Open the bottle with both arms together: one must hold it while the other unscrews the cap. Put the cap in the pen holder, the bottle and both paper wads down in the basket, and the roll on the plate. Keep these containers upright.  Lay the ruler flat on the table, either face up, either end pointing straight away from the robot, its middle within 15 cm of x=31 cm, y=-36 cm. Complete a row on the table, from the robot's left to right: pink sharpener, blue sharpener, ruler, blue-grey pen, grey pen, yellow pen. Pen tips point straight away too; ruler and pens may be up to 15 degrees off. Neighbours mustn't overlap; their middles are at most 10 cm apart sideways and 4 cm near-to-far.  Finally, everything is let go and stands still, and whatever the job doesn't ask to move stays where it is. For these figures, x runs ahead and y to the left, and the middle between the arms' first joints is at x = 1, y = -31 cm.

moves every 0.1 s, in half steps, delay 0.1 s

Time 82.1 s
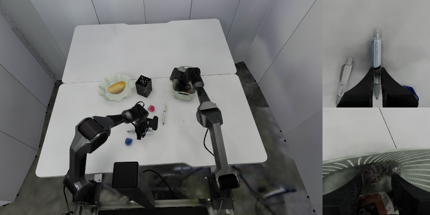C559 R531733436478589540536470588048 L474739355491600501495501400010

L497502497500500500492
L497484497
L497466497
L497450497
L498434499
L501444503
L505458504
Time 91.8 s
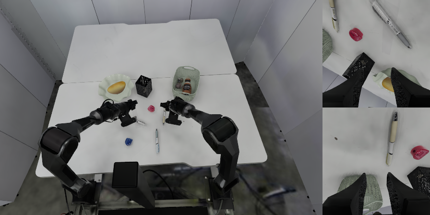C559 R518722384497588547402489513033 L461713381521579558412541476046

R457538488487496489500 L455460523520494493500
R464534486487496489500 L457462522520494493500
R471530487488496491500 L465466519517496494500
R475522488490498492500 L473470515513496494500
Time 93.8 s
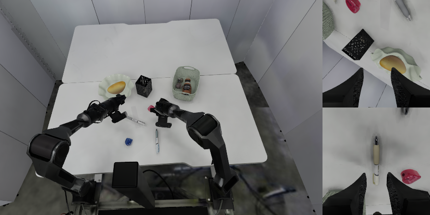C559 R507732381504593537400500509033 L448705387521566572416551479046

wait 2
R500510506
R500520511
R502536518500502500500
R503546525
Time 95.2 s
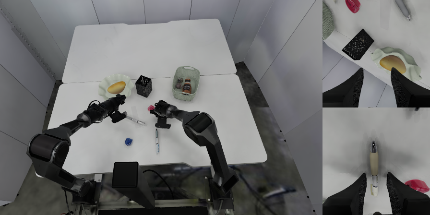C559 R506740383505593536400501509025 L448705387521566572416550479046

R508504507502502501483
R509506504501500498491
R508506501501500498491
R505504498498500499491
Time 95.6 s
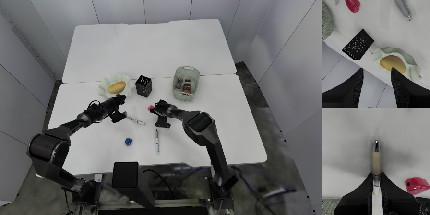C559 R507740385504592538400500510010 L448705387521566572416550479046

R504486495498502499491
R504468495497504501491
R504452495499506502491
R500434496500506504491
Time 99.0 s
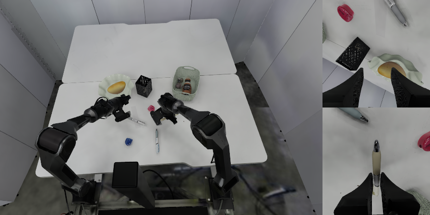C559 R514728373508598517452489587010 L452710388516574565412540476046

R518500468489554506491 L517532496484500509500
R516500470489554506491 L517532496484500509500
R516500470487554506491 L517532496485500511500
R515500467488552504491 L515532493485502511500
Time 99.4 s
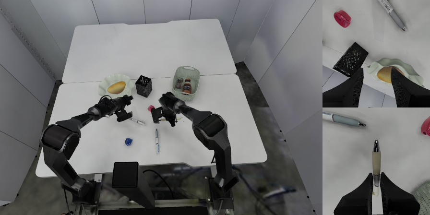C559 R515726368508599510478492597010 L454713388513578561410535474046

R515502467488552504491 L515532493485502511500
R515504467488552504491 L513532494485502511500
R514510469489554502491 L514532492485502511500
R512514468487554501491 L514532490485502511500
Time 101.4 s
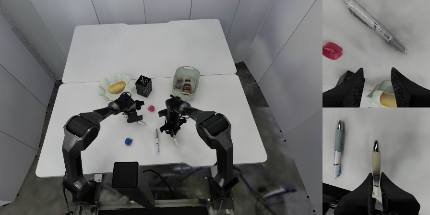C559 R518731347501597474591510539010 L462727386496592539404507473046

R508512467483550487491 L508518486491500507500
R508514469483550487491 L507518488491500507500
R508522473483538487491 L504516489492500505500
R508528479485528488491 L504516489492500505500
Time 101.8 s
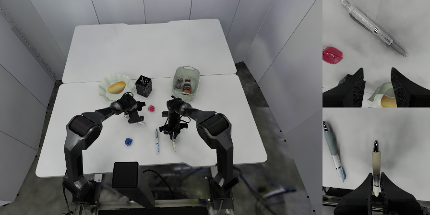C559 R518732343498595468599507514010 L463728385494593538404505473046

R509530482487518489491 L505514487492500505500
R510530485488514491491 L505514487492500505500
R509530488490510492491 L505514487492500505500
R508530490490508492491 L505516487492500505500
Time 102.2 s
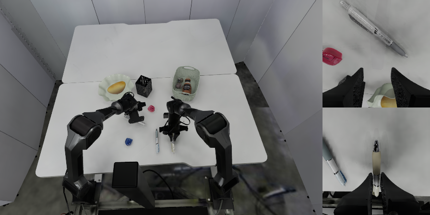C559 R518734342499593464600503505010 L463729385493593537404503473046

R508530490492506493491 L505516487492500505500
R507524494494506493491 L505514487492500505500
R506518496495504496518 L504514489494500504500
R505514498497504497518 L504512489494502504500
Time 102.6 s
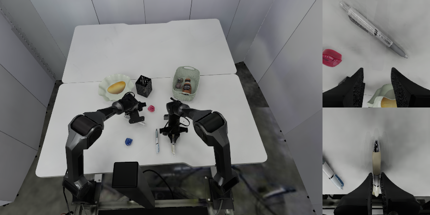C559 R519737341501592461600501504012 L463729385492593536404502473046

R505512498499504497513 L504512489494500504500
R504510500 L504510491494500504500
R504510500 L502506494
R504510500 L501502496
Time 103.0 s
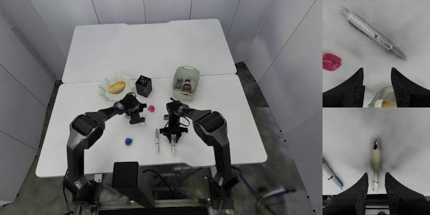C559 R519738340501592461600501503026 L464731384491594534404500473046

R503508499
R503506499
R503502499
R501502496
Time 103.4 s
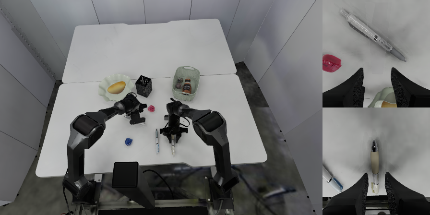C559 R519739341501592461600500502026 L464731383490594533404499473046

hold
hold
hold
hold
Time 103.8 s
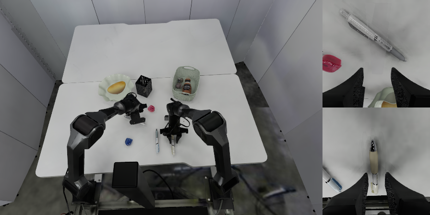C559 R520739340501592461600500502026 L464731383490594533404499473046

L499510504
L497522507
L496536511498498499500
L494544517
L494536517
L495526518
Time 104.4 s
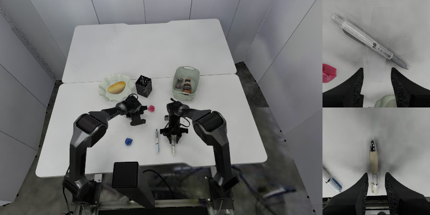C559 R520739340501592461600500502026 L464737383489595530404497474046

L496512516
L497504514
L495500513
L495500513
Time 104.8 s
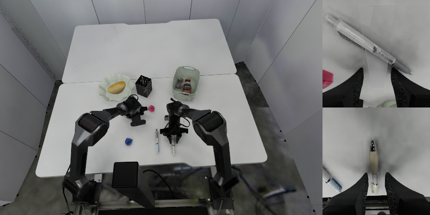C559 R520739340501592461600500502026 L464739383489595530404497474046

L496500511503496499495
L496500509503498499495
L498500506503498499490
L499500504502500501490
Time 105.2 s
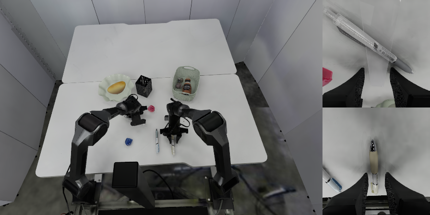C559 R520739340501592461600500502026 L463739385490595531404498473040

L497500501500500500490
L498500499500500500490
L499500497500500500490
L501500498500500500490
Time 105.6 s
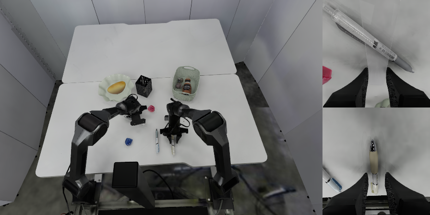C559 R520739340501592461600500502026 L463739385490594532404499472029

L501500498499500502495
L499500497499500502495
L499482497500498500495
L499464497498496499505
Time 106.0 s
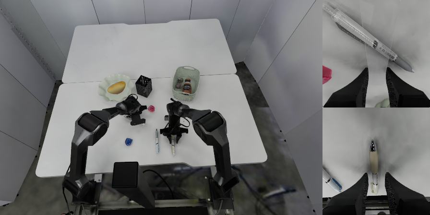C559 R520739340501592461600500502026 L463739385490594532404499472028

L498448499
L498434499501496498500
L501446498
L501466498
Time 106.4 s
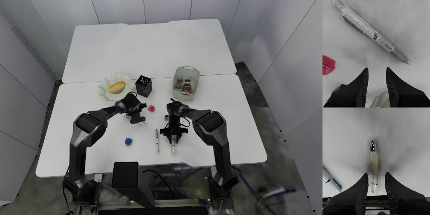C559 R520739340501592461600500502026 L463733386489594532404499471028

L501482496
L501486496
L503486497
L501486498
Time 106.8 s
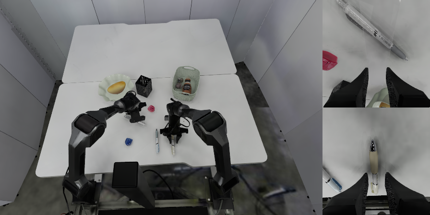C559 R520739340501592461600500502026 L463732386489594532405499470028

L503488499
L502492501
L500496500
hold
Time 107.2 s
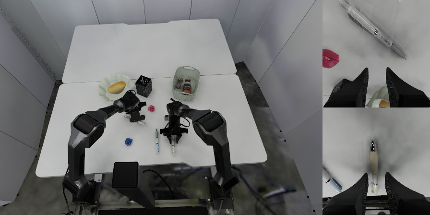C559 R520739340501592461600500502026 L463730385490594532405500470028

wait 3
R500488504501500503500
R500476506505500504500
R506456513511502506500
R514438520518506509500
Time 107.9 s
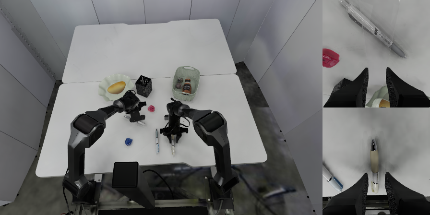C559 R519737341500593462600501502026 L463730385490594532405500470028

R532436527523514507500
R547440535528522506500
R556448538533528504500 L509502488
R564454539534530500500 L519502479502504501500
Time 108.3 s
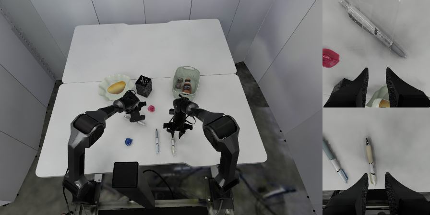C559 R523727344492596474600506493026 L463730385490594532405500470028

R565458538534528500500 L535504458503508503500
R564460533532528499500 L551506440505512504500
R549470527526520499500 L545504449507510505500
R546472524524518498500 L546504447507512503500
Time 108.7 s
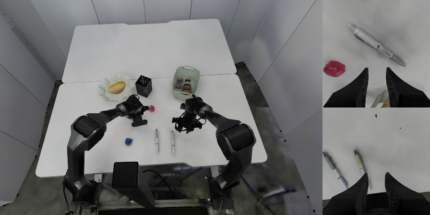C559 R533721349489599492597509478026 L467730378488594532404497473028

R548472520524518498500 L547504443510514502500
R549472519525520501500 L551504440511516500500
R550470519525520501500 L551504434511518500500
R551470517526520499500 L550504431509518499500
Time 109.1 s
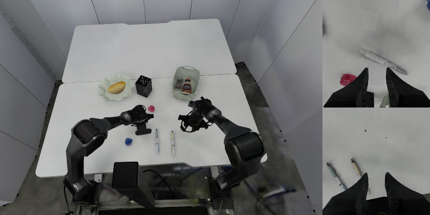C559 R540717351488599505594513468026 L474731368489593536402496480028

R549470517526520499500 L547506432509518499500
R550470515526520499500 L543508433510518497500
R549470512526518499500 L537510437508516497500
R545474511524516498500 L532510444508514497500
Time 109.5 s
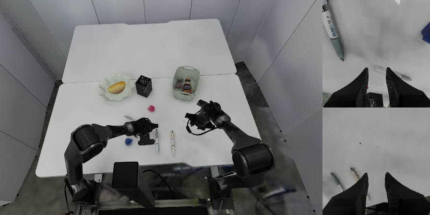C559 R547712352488598519590518459026 L480732357491591540401496489028

R535478509520512499500 L526508459506512496500
R533480508518512498500 L520514469505510498500
R531480508518512498500 L517518477503508497500
R531480508516510498500 L516518480503508497500
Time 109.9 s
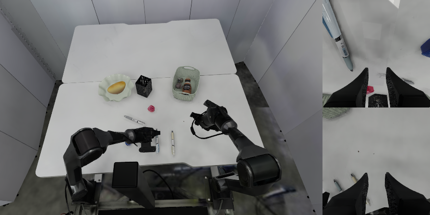C559 R552710352490595528586523454026 L483733350494590543400496493028

R527482508515508499500 L515520482501508496500
R525484507513508499500 L513520483501506498500
R519488507511506498500 L511518487
R519486507511504498500 L508522490
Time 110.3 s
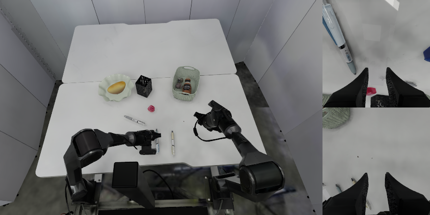C559 R556708353491593535583526451026 L484734348496590544400498495028

R519486507511504498500 L505528491
R519486507511506498500 L505530491
R514488508508504497500 L505526491499506502515
R512490507506502496500 L505520491499506502515
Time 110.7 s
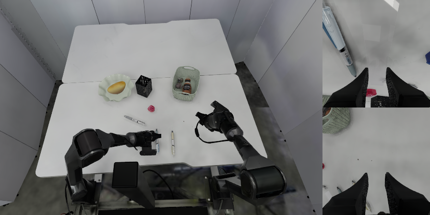C559 R557707353492592538581528449026 L484736348496589545400498495031

R511492506 L505518491500504500509
R508492507 L505516491
R506494507 L505516491
R506494507 L505516491
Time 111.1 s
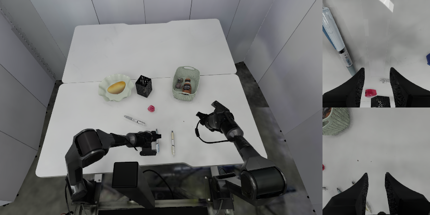C559 R558707353493592539581528449026 L484736348496589545400498495042

R504494506 L505514493
R502494505 L501508496
R501496503
hold
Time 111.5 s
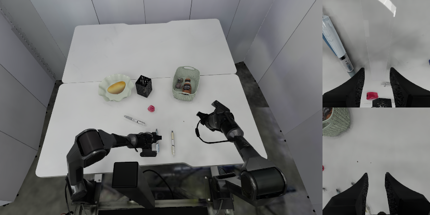C559 R558706353494591540582527449026 L485738347497589545400498497042

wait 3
L501488498
L500476494
L497458497498494499500
L493442502496488499500
L482448519495474496500
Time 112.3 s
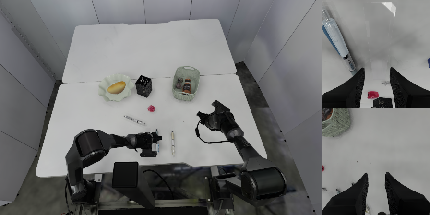C559 R558706353494591540582528449026 L485736346497590544400499497042

L475462533493464495500
L468476545491456495500
L464484550489452494500
L461492547488450493490
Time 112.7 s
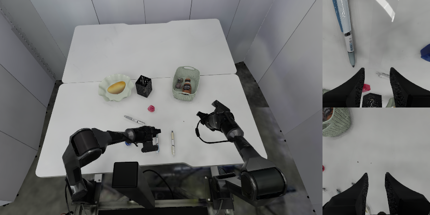C559 R558706353494591540582528450026 L483730351493591540402502479042

L460500545486450492490
L460500543484450492495
L461500541484452492500
L462498539484452492500
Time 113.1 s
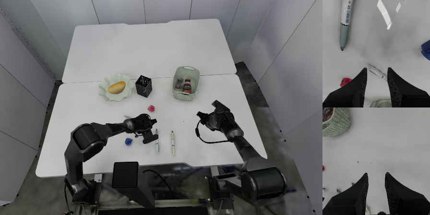C559 R558706353494591540582528450026 L477731359488594532411504455033

L462498537485452490500
L462498537483452489500
L463498535483450487500
L464496533482452487500
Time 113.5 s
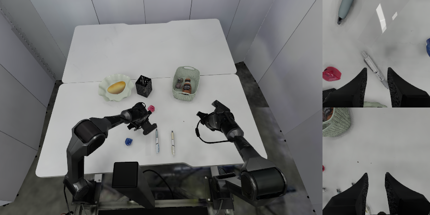C559 R558706353494591540582528450026 L471731366486597520427504432033

L468496528483456487500
L474496522487466489500
L480494518489472489500
L484494515490476492500
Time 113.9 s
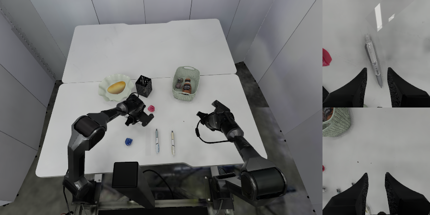C559 R558706353494591540582528450026 L467731371489599512442503419033

L487494512490478492500
L487494512490480492500
L488494508492482493500
L488492510492482493500
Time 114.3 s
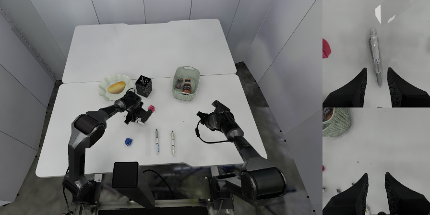C559 R558706353494591540582528450026 L465731373492599508450502414033

L488492510492482493500
L491492507494486493500
L495494502495490496500
L497494501497494497500
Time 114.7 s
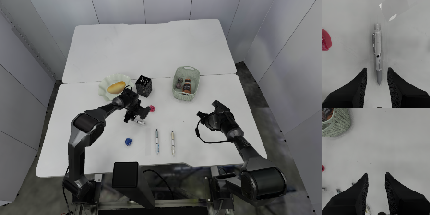C559 R558706353494591540582528450026 L464731374493600505455502411033

L498494499496496499500
L498494499
L498494499
L498494499
